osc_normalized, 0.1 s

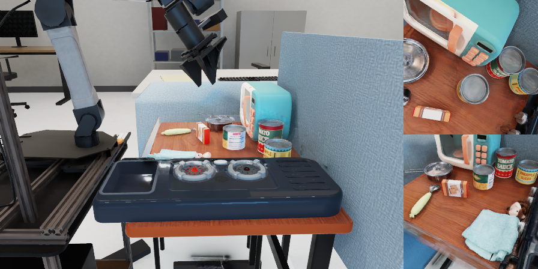R 327 27 191, 56 8 -82, 49 -83 25, 68. Camera 294 -746 334, 3 93 -36, 100 -3 0

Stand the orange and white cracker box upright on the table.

[-0.004, 0.023, -0.022, -0.050, 0.041, 0.089, -0.86]
